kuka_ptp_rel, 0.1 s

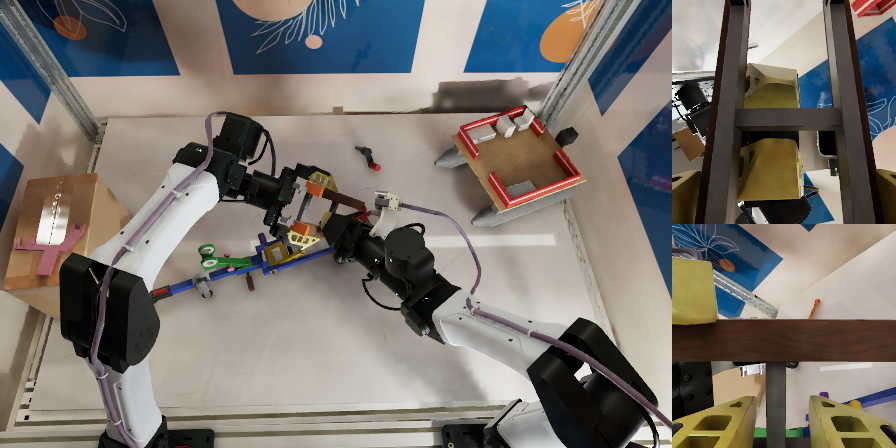R joints 38 89 41 38 -4 54, 357 -14 198, 74 65 -17, 28 -52 -81, 26. L joints -21 115 102 -54 67 -81, 351 2 231, -20 -91 -36, 78 -37 50, 82. Camera -37 -10 905, 48 -1 -88, -2 -100 0

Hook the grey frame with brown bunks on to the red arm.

R: PTP_REL {A1 0.07, A2 -0.07, A3 0.00, A4 -0.05, A5 0.08, A6 0.01}
R: GRIP(25.8)
L: GRIP(41.3)
